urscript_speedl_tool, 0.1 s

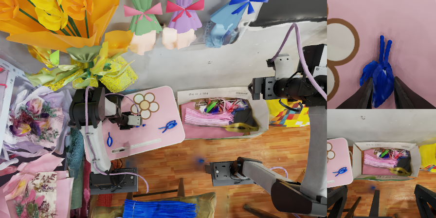R 339 537 244, -3 89 45, 100 0 8, 90. L -187 1001 213, 42 91 -3, -3 -2 -100, 27. Camera 1029, -1 96 29, 100 1 0

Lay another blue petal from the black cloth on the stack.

speedl(in_tool([0.000, 0.000, 0.000, 0.00, 0.00, 0.00]), a=5) # right
rq_move(0) # right
speedl(in_tool([-0.003, -0.005, 0.001, 0.01, 0.03, -0.03]), a=5) # left
rq_move(193) # left
